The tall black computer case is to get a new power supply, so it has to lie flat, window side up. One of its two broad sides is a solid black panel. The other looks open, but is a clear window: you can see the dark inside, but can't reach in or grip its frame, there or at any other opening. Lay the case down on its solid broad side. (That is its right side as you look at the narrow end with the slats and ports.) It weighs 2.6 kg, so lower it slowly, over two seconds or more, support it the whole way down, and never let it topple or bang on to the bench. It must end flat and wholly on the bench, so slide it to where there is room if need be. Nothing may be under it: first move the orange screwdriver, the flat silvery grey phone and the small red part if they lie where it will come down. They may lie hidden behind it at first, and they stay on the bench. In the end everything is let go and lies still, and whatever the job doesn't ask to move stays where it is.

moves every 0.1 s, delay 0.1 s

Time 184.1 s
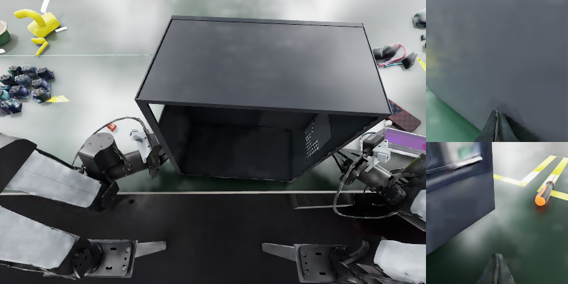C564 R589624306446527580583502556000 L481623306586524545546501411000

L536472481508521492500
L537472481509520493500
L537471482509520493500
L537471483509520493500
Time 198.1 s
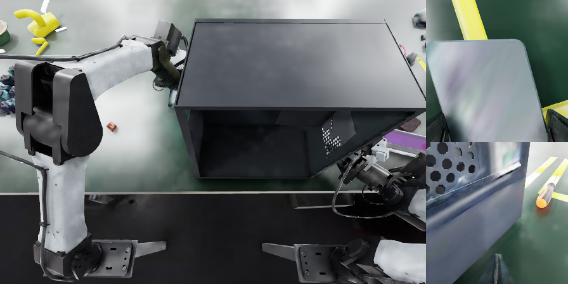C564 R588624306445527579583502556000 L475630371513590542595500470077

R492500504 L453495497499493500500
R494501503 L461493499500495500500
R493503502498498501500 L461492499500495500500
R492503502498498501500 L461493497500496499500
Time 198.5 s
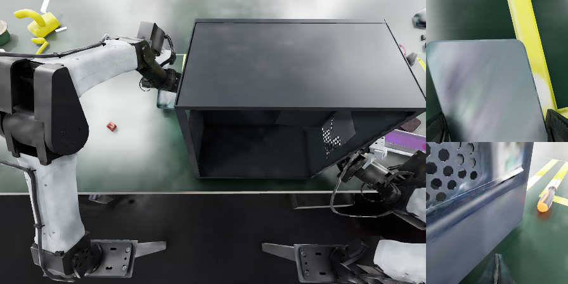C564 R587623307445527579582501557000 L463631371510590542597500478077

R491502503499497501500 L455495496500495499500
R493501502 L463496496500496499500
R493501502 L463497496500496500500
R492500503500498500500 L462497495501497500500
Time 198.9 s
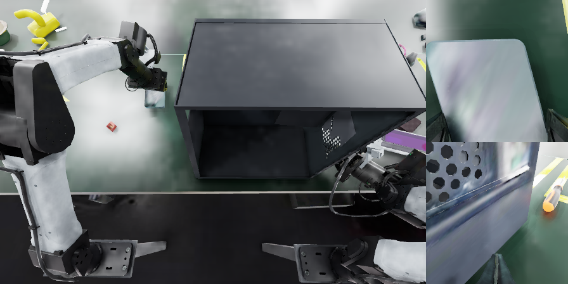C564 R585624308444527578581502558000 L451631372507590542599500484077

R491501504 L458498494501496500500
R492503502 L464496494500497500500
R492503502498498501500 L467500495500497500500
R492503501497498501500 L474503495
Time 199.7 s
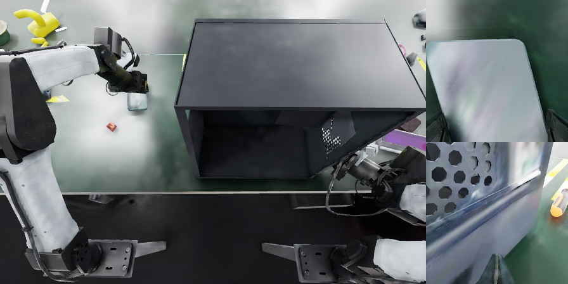C564 R583624309442527577580502560000 L434634372503590544600500493077

R494500503 L493507494
R494500504 L494509494
R495500504 L493511493
R495500505500498500500 L493512493
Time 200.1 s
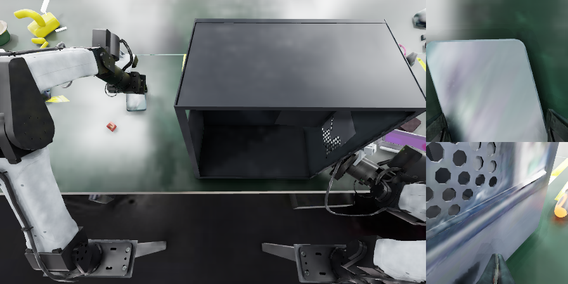C564 R581624309441527576579502561000 L433635372503589545600500493077

R495499505 L492514493
R496499505 L493515492
R497498505 L493514492497501499520
R498498504 L494514491496501499520
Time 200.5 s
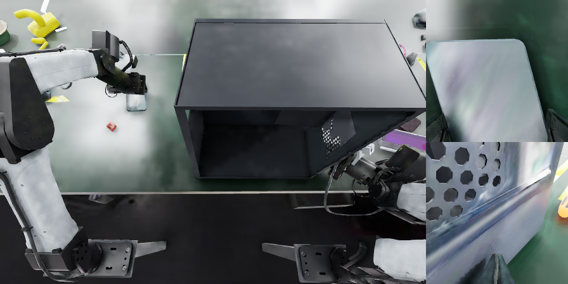C564 R581625309440527575579503562000 L432636373503589546600500493081

R498498504 L493514490496501500512
R498498504 L494514490496501500500
R499498504 L493514489496501500500
R500498504 L493515489495500500500
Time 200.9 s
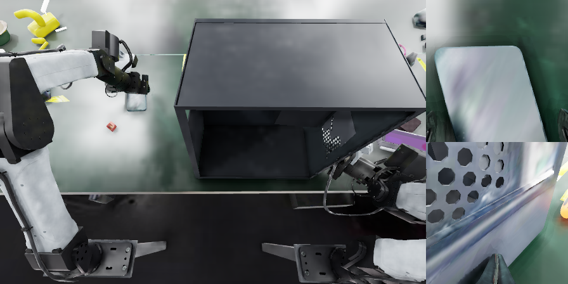C564 R580625309439528575578503562000 L432636373503588547600500493096

R501498504 L495511491496500500500
R501498502 L498507495
L500507495
L500505496
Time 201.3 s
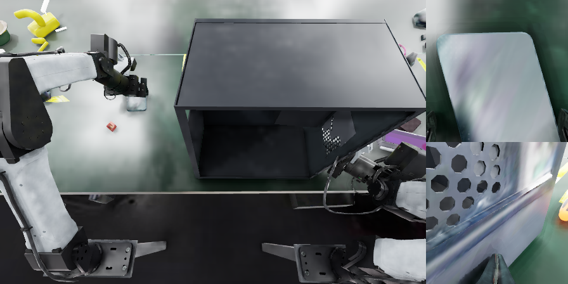C564 R580624310439527575578503562000 L431638371503589545600500493096

L500505497
L500504497
L500504497
L500504497
L500504497
L500504498
L500504498
L500503498
L500503499
L500503499
L500503499
L500503499
L500503499
L500503499
L500503499
L500503499
L500503499
R490498494500495503500 L500488497501501499500
R481497488500490506500 L501473496502503499500
R478496486500488507500 L501467496502503498500
R471494481500484510500 L503454495509506497500
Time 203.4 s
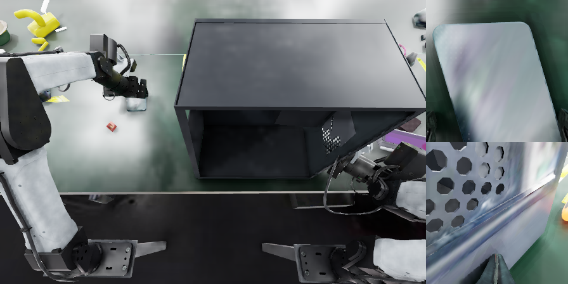C564 R579624310439527574578504563000 L431638370504590543600500492096

R462492474501479513500 L503442494515509496500
R462491474501479513500 L503442499516508497500
R457490472502477514500 L504437499521511496500
R452489470502475515500 L507437494524514495500
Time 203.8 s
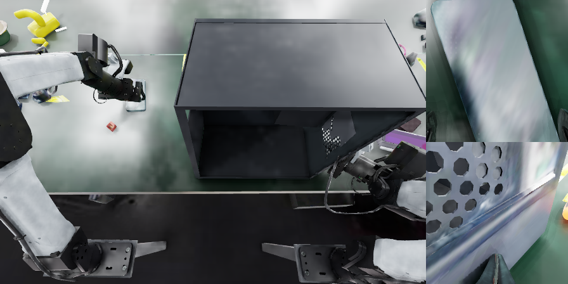C564 R579624310438528574577505563000 L431632362511589543599495485096

R452490469501475515500 L507447493519512496500
R450490469501474515500 L508444492521514496495
R449490469502473514500 L510442489524516495495
R449490469502473514500 L508449491520513496490
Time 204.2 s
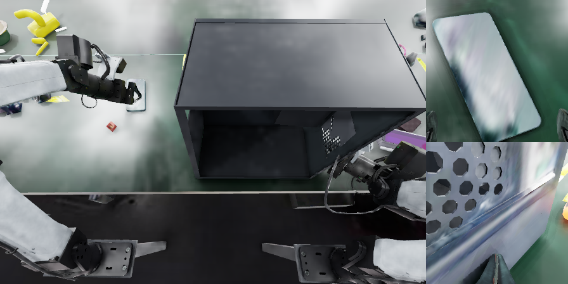C564 R579624310438528574578505563000 L432624356521582553596492473094

R447490469502473514500 L509444490522515495490
R445490469502472514500 L511442487524517495490
R446490468501472515500 L509450489520514496490
R500500500500500500500 L500500500500500500490
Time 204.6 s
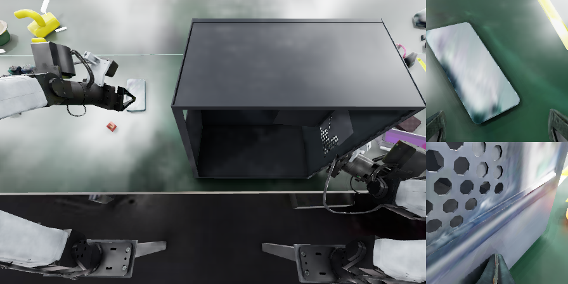C564 R578624310438529573577506564000 L433616349534573560591490461079

R500500500500500500500 L500500500500500500490
R502500499 L498499501500499501490
R502500499 L500483506506500501490
L499479509507500501490
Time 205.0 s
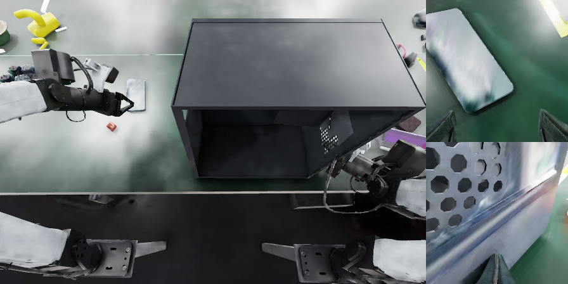C564 R578624310437529572577507564000 L433620346536575556590487459064

L499479509507500501490
L499478509507500501490
L499478509507500501490
L500479509507500501490
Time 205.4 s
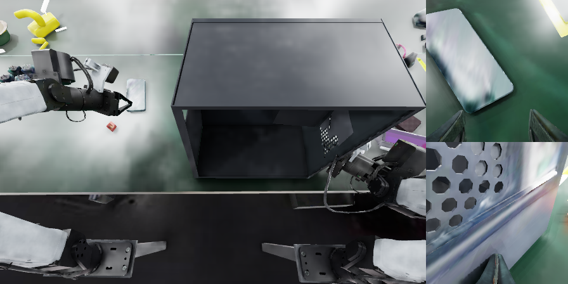C564 R578624310437529572576506564000 L433620346536575556590487459049

L500479508507500501490
L500482508506500501490
L500488506504500500490
L500494505502500500490
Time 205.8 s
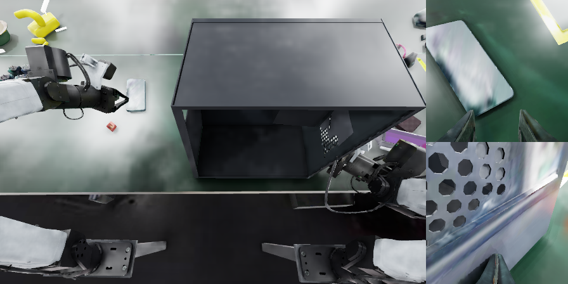C564 R578624310436528572576505565000 L433616347535572559591490459034

L500497502501500500490
L500498502501500500490
L500499501500500500490
L500500500500500500490
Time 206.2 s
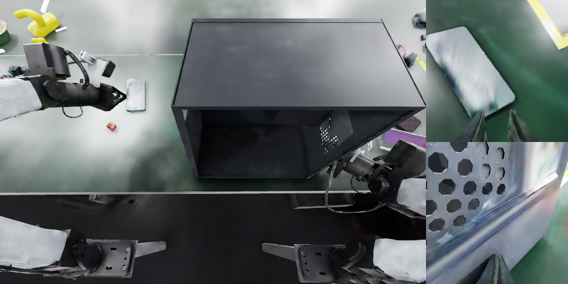C564 R578624310436528572576506565000 L433615348535572560591491459019

L501500500500500500492
L501501499500500500493
L500501499500500500495
L500501499500500500495
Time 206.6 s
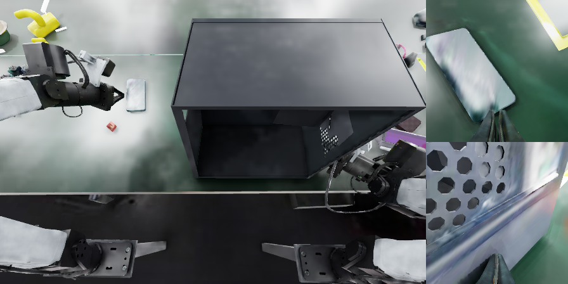C564 R578624310436528572576506565000 L433615349535571561591491459003

hold
hold
hold
R492498495501492502500 L505491489505505498500
R483496489502484504500 L510481479510510496505
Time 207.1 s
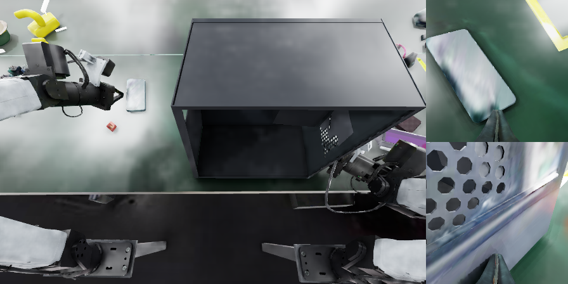C564 R578624310436528571575507565000 L433614349535571561590491458000

R484495490505485503500 L509484479508510496500
R478491485507484505500 L510483476509512495500
R470489479505482510500 L512485472511515494500
R470489480504483511500 L511492476507512495500
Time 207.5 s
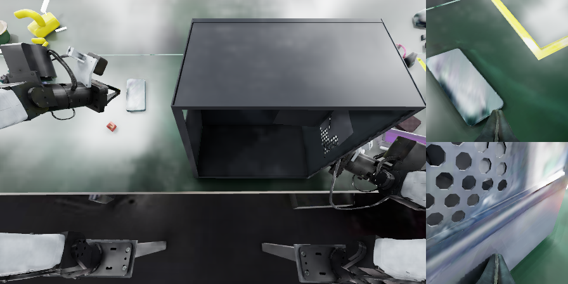C564 R578624310432529567571507570000 L435606343543561567586494450000

R465488477504482513500 L513486476510514495500
R460486474503479515500 L515483473511516494500
R460487474502480515500 L511490476508513495500
R459486475503479515500 L513485475510515495500
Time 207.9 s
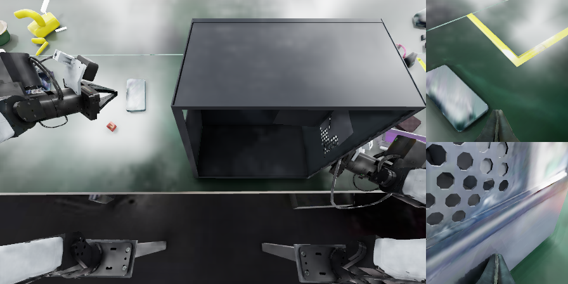C564 R578624310431529566570506571000 L438599337554550568580497439000

R457486474503479515500 L514484471512516494500
R457486475503479515500 L512489476509513495500
R456486475503478515500 L513485474510515494500
R454486475503477515500 L514484472511516494500
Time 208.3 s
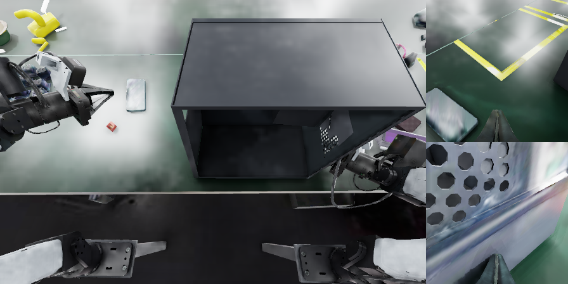C564 R578624310430529565570505572000 L441591330564538567571502430000

R454486475503478515500 L511490477508513495500
R453486475503478515500 L513486474510515494500
R451486475503477515500 L513483471511516493500
R451486474502477515500 L511489476508513494500
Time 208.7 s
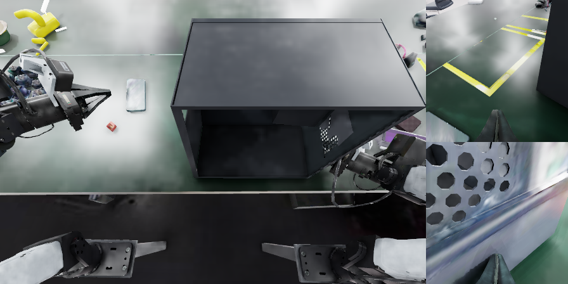C564 R578624310430529565569505572000 L444584323573527562562509422000

R449486475503476515500 L514487474510514494500
R449486474503476515500 L516487472511516493500
R448486474503476515500 L522487466511517492500
R448486474503476515500 L527488464510517492500
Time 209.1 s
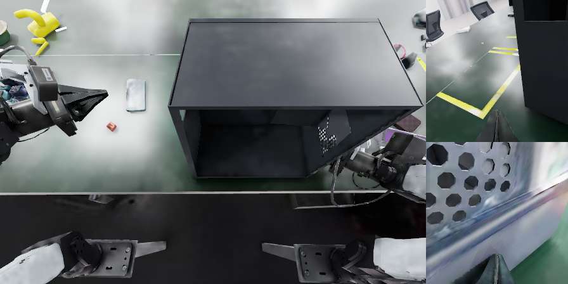C564 R577624310429530564568505574000 L447577317581516556554519418000

R448487473502477515500 L525496469503515492500
R500500500500500500500 L500500500500500500500
R500500500500500500500 L500500500500500500500
L499498503504499502500
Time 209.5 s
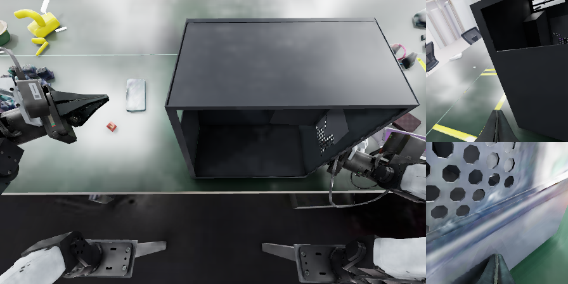C564 R576625310428530562567505575000 L453571309588505548544532416000

R497498499 L500498501
R497498499 L499504502
R497498499 L499505503
R497498499 L499505503
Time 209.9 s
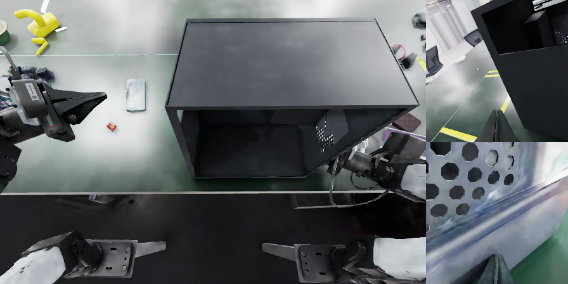C564 R576625310428530562567506574000 L453569309588504548544537418000

R488493494504492505500 L499505503
R479487489508486509500 L499505503
R474481484510482514500 L499505503
R467476479510479518500 L499505503
R464474478509478518500 L500503502
